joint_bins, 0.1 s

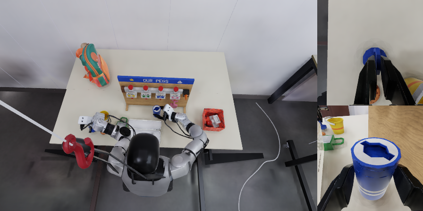R joints -76 -48 105 28 90 -33 34, 361 -22 81, 35 90 -24, 93 -36 0, 50. L joints -69 7 77 -7 -4 76 67, 249 376 47, 0 51 -86, 100 1 1, 5. Camera -107 -45 1069, 46 1 -89, 4 -100 1

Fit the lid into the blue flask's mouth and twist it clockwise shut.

128 128 128 128 128 128 128 26 128 128 128 129 128 128 128 0
